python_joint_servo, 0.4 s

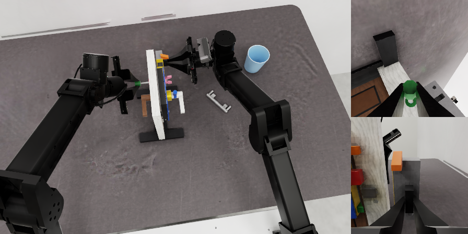R joints 9 161 131 28 -78 -2, 582 -41 114, 5 100 -1, 100 -5 -2, 10. L joints -18 128 106 -31 21 -105, 525 76 99, 42 -51 -75, 87 -1 50, 15. Camera 149 -6 747, 35 -4 -94, -14 -99 -1
right.servo_j([0.160, 2.810, 2.283, 0.488, -1.368, -0.035])
right.gripper.move(0.010)
left.servo_j([-0.315, 2.230, 1.846, -0.546, 0.372, -1.826])
left.gripper.move(0.015)

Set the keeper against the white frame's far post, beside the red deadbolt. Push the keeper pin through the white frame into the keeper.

right.servo_j([0.172, 2.743, 2.125, 0.687, -1.389, 0.055])
right.gripper.move(0.000)
left.gripper.move(0.000)
